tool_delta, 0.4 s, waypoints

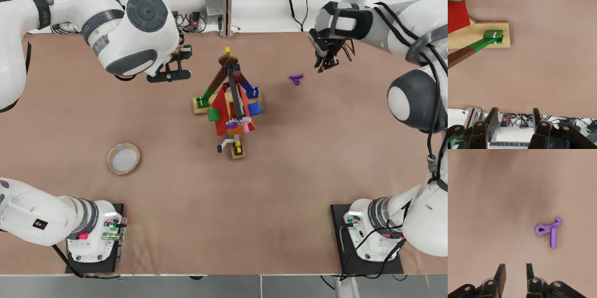R 410 786 677, -3 100 -5, -33 4 94, 25. L -181 585 541, -10 86 49, -98 -2 -18, 44. Camera 934, -1 94 35, 100 1 0

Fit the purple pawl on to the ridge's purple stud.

R491570557495526504501 L464618513504505500501
